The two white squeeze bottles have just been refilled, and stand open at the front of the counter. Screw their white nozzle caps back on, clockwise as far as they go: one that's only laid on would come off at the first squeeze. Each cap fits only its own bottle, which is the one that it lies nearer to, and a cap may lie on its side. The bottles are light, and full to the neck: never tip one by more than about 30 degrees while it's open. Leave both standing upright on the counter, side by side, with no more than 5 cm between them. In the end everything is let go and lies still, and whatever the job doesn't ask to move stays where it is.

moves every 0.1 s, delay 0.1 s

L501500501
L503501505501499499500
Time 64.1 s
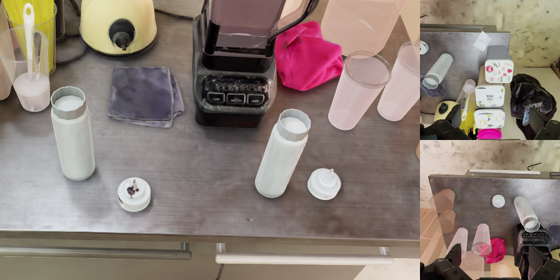C552 R588601348498588547400500496087 L406597345500587550400501497088

L507501511501497497500
L511503517502496495500
L516504522502494493500
L519505526503493492500
L523507530503492490500
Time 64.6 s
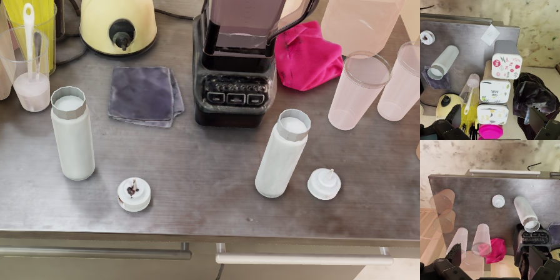C552 R588601348498588547400500496087 L412598353503585553401511489088

L527508534503491489500
L531509537503490487500
L535511539503489486500
L538513540503489484500
L542515541503488483500
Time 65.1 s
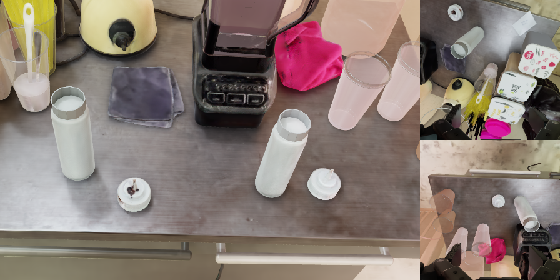C552 R588601348498588547400500496087 L426602368511581558408530476088

L545517541502487482500
L549519539502487480500
L551521538501487479500
L554523535500487477500
L555524533499487477500
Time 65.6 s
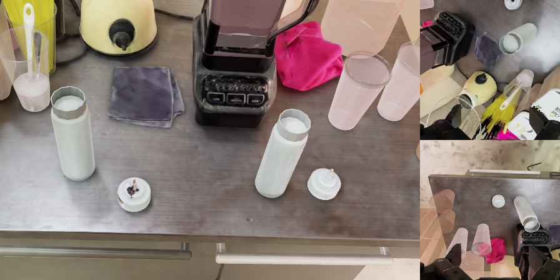C552 R588601348498588547400500496087 L452611387526573563432560458088

L557526529499488476500
L557527526498488475500
L559529522496489474500
L558530518495489474500
L558532513494490474500
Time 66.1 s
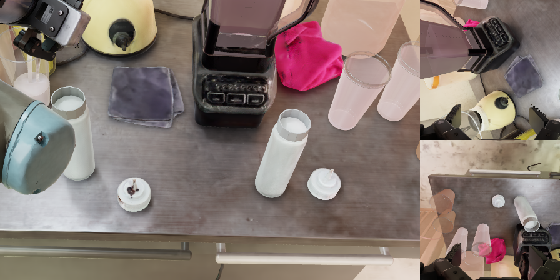C552 R588601348498588547400500496087 L478623397541564565469577444088

L557532508493490474500
L556532503492491473500
L554532499492491473500
L551533495491492474500
L548532491490493475500
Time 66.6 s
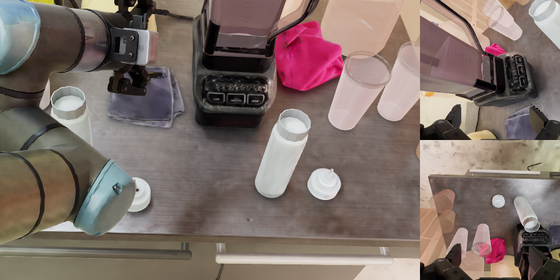C552 R588601348498588547400500496087 L503637396557552564510572432088

L545531488488494475500
L542530485488495476500
L539529482488496477500
L535528479488497478500
L532527478487497479500
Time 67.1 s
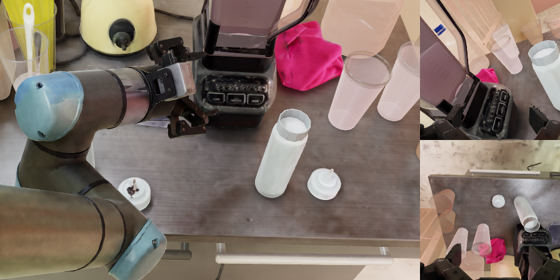C552 R588601348498588547400500496087 L520649389568542560536551422088

L528525478487498480500
L525523477488499482500
L521521477489499483500
L519519477489499485500
L516517479489500486500
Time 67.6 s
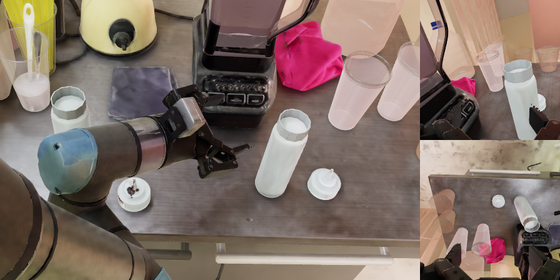C552 R588601348498588547400500496087 L530659379578532554549523416088

L513515481490500488500
L511513483492500490500
L509511485493500492500
L506509488494501493500
L504507490496501495500
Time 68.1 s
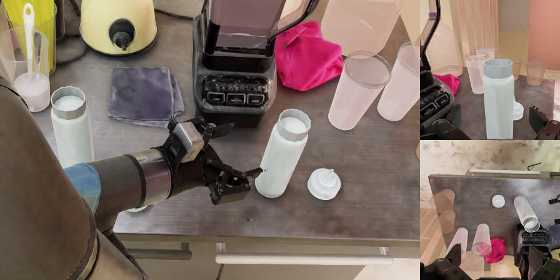C552 R588601348498588547400500496087 L535664371582527550551503414088

L502504494498500497500
L501502497
hold
hold
hold
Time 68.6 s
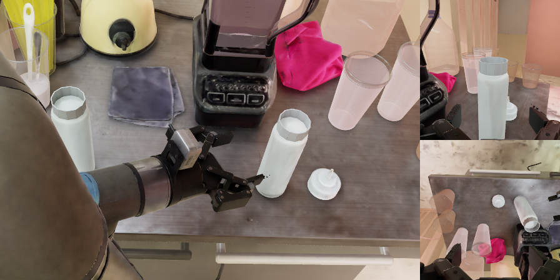C552 R588601348498588547400500496087 L535665369583526549551500414088

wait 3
R501504503499499500500
R505516512497495498500
R509534525493489497500
R511554538489482495500
R507572546487478494500
R500588549485474493500
R491600547484472492500
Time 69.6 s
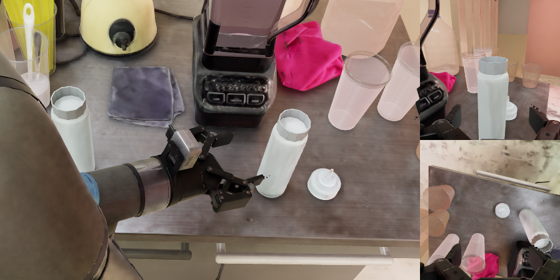C552 R591631367494596528407505464087 L535665369583526549551500414088

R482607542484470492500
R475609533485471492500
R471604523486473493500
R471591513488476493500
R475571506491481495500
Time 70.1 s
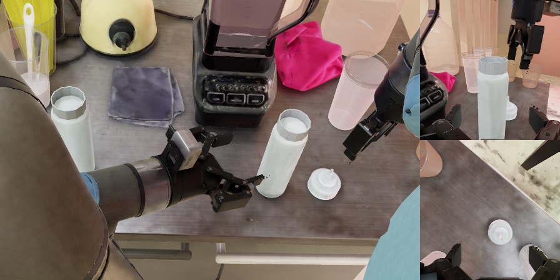C552 R582673380498600505429502430087 L535665369583526549551500414088

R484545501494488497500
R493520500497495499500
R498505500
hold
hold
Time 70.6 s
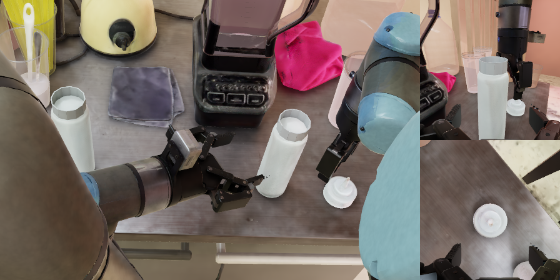C552 R577684380500600500436499423087 L535665369583526549551500414088

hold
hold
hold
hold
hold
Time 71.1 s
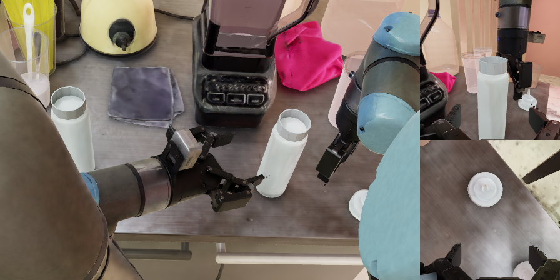C552 R577684380500600500436499423087 L535665369583526549551500414088

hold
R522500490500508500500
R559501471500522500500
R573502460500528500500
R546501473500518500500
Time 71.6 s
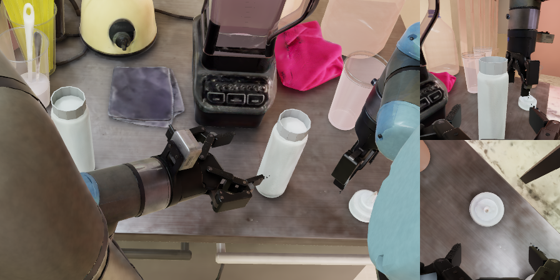C552 R593685372500600500422500438087 L535665369583526549551500414088

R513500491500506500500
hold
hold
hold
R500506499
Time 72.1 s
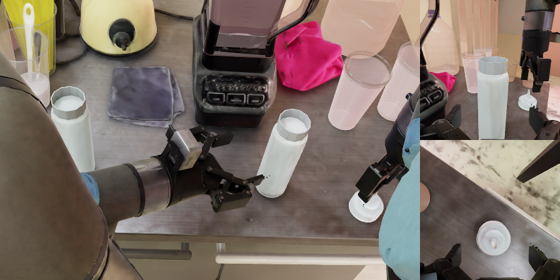C552 R596686369500600500419500442087 L535665369583526549551500414088

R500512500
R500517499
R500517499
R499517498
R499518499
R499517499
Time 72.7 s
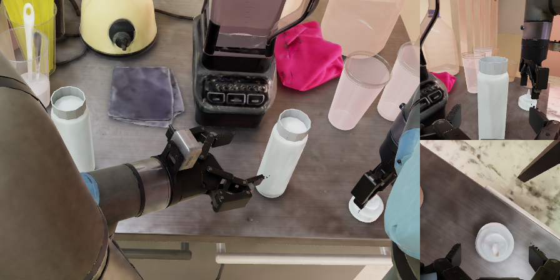C552 R596692369500600500419500442087 L535665369583526549551500414088

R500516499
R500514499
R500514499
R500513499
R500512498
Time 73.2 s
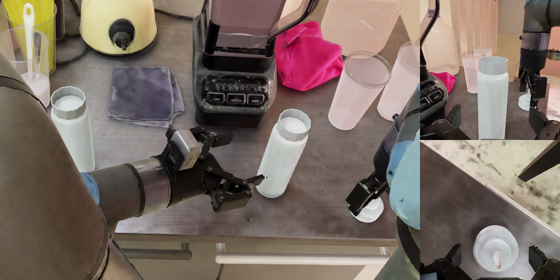C552 R596699370500600500419500442087 L535665369583526549551500414088

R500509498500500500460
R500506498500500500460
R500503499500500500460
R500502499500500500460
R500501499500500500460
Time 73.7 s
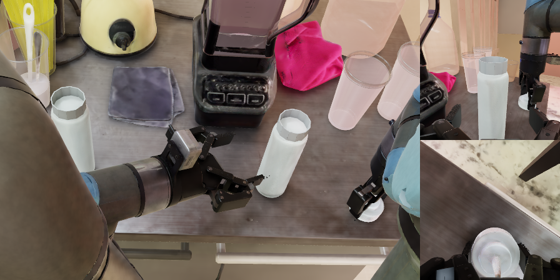C552 R596700369500600500419500442059 L535665369583526549551500414088

R500501499500500500460
R500495499500500500460
R500489499
R500483499
R501482501
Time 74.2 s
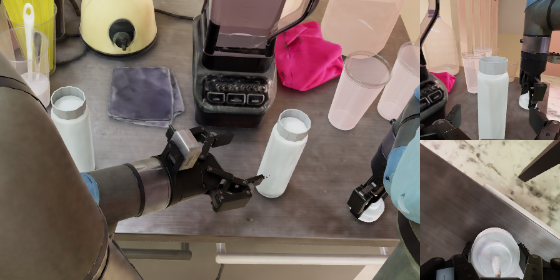C552 R596697369500600500419500442059 L535665369583526549551500414088

R501485501
R501488502
R501493502
R501496502
hold
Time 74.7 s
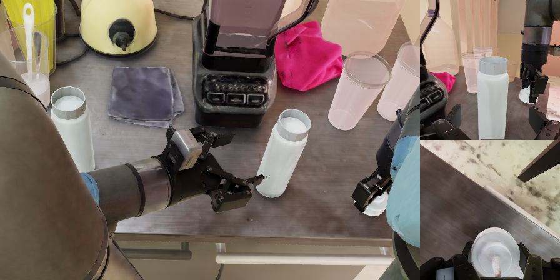C552 R596694369500600500419500442059 L535665369583526549551500414088

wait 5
R496494503
R485477511
R468453520
R452431524
R441417520
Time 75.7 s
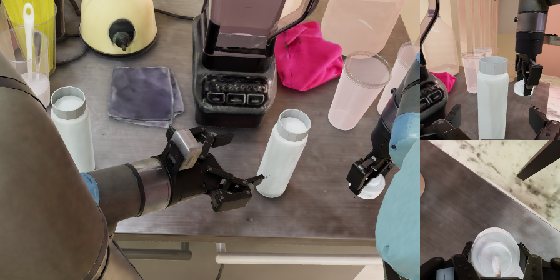C552 R584675376500600500419500442059 L535665369583526549551500414088

R435410511501500499490
R437413501
R446426494
R464452493
R483478495
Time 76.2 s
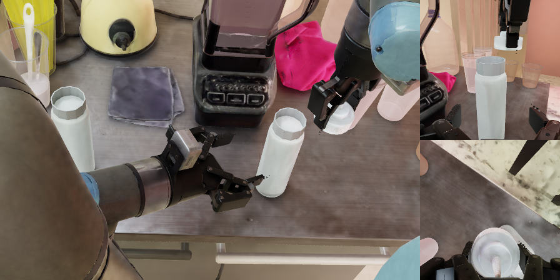C552 R561643377501600501419501442059 L535665369583526549551500414088

R496496498
hold
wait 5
R495501501 L505502503
R490501501 L510503506
R488502502 L514504509
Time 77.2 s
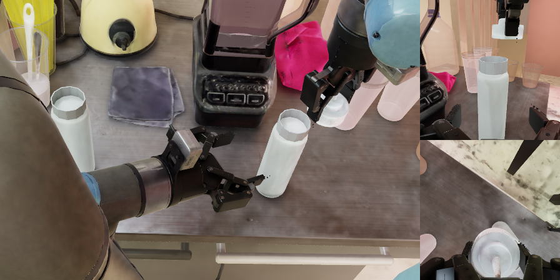C552 R559643377501600501419501442059 L537666371583526549551500414088

R489501503 L513504509
R490502503 L513504509
R490501502 L513504509
R492502502 L514504509
R493502502499500501490 L513504509
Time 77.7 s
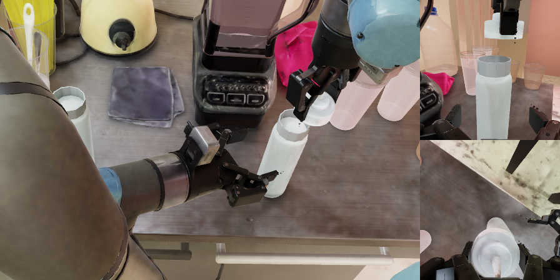C552 R555644378501600501419501442059 L543668374583526549551500414088

R494502502 L512504508
R494502502 L511503507
R495503501 L510503506
R495503502 L509503506
R496503501 L508503505
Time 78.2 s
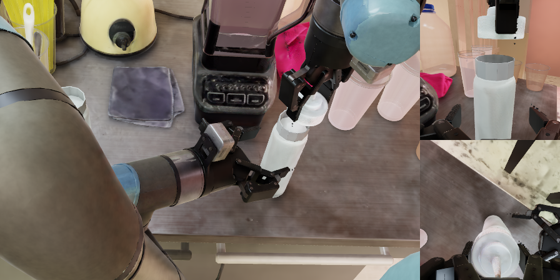C552 R553645379500600500419500442059 L548669377583526549551500414088

R496504500 L508502505
R497503500 L507501504
R497503500 L506502504
R498503500 L505502504
R498503500 L505502504
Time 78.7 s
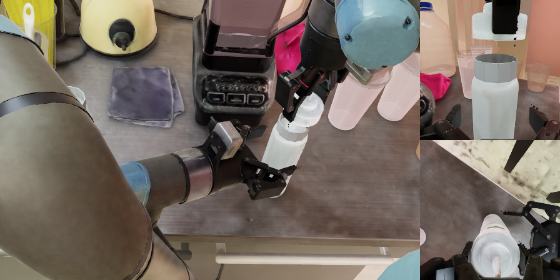C552 R552646379500600500419500442059 L551670379583526549551500414088

R498503500 L505501503
R498503500 L504501503
R498504500 L504501503
R498504500 L503501503
R498504500 L503501502
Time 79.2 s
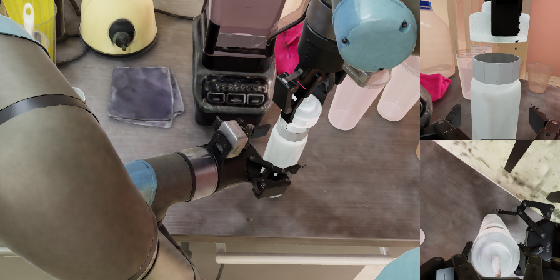C552 R551647379500600500419500442059 L553671380583526549551500414088

R499503500 L503500502
R499503500 L503500502
R499504500 L502500502
R499503500
R499502500 L502501501
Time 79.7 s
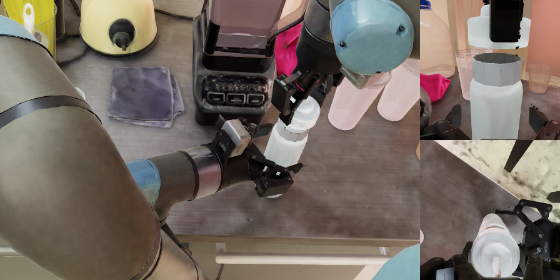C552 R551648379500600500419500442059 L554671380583526549551500414088

L502501501
L503501502
L502500502
L503500502
L502501502
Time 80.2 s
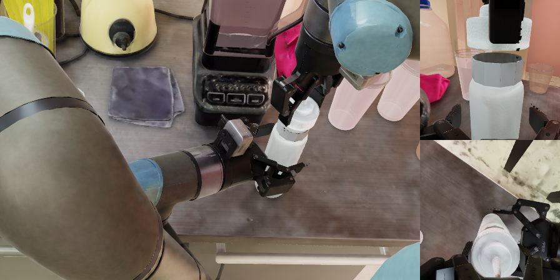C552 R551648379500600500419500442059 L555671381583526549551500414088

L503501502500500500460
L502501502500500500460
L502500501500500500460
L501500501500500500460
L501500501500500500460
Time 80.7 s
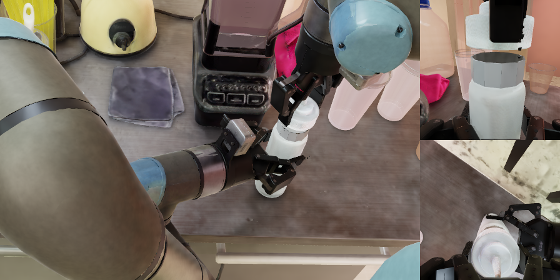C552 R551649379500600500419500442059 L556672381583526549551500414061

L500500500500500500460
L500500500500500500460
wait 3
R500503500
R501505500
R501507500
R500507500
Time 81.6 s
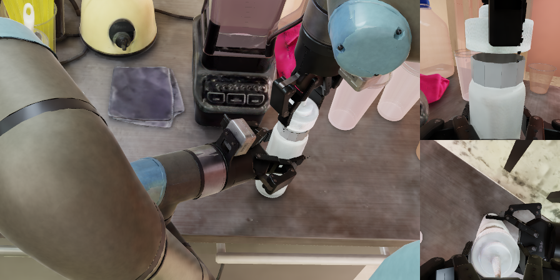C552 R551650379500600500419500442059 L556672382583526549551500414060

R500507500
R500506500
R501505499
R500505500
R500505500
